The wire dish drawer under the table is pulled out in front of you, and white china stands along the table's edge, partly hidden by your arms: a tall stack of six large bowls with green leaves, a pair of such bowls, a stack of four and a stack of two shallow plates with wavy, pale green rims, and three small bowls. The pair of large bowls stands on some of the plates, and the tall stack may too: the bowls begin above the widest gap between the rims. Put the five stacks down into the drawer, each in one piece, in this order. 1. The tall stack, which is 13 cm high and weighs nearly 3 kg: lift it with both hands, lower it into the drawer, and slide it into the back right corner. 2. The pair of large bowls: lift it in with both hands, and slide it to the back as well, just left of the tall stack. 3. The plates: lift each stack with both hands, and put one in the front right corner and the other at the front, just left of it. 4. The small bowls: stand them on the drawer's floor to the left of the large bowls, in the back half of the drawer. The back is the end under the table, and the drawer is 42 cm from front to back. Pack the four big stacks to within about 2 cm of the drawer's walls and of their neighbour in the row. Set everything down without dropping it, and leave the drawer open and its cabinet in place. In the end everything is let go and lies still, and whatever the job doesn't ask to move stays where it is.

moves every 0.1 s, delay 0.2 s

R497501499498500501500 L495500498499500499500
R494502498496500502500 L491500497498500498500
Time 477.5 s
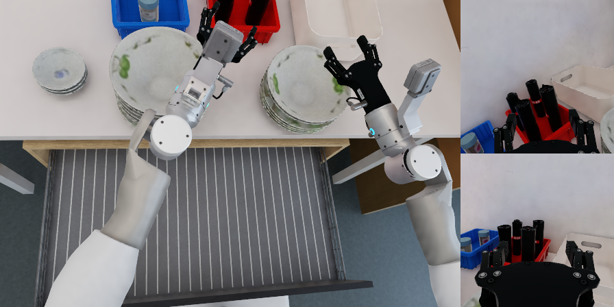C568 R578625357458494591409503458073e631634221 L525622361540496592590521462072e467630226

R486503496492499505500 L478500493494499495500
R480506495489499508500 L469500490491498492500
R479505495489499508500 L462500489491498492500
R480505495489499507500 L463502488490499492500
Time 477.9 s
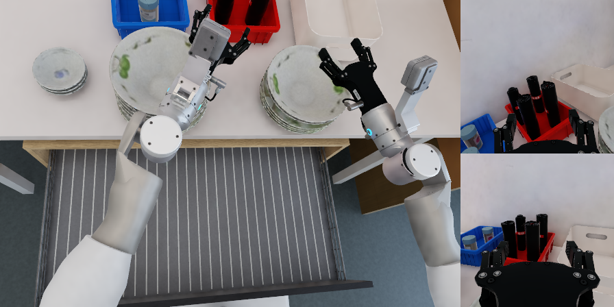C568 R574627356458501591409495458073e629634220 L519623359539500592591513461072e465630223

R484502496491499506500 L468502490491499493500
R483501496491499506500 L469501490491499492500
R481503496489500507500 L467503489489499491500
R484501496492500506500 L472502492492499494500
